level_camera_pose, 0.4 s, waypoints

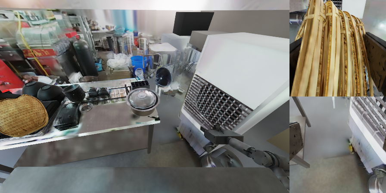R 434 594 352, -1 63 78, 100 1 1, 78. L -614 333 345, 99 14 6, 14 -99 5, 43. Base. Camera 655, 0 66 75, 100 -1 0
R608648338499563578600501501078 L347583336599514506514401505043 B500500500

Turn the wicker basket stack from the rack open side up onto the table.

L346583336599514506514401505000 B498499507
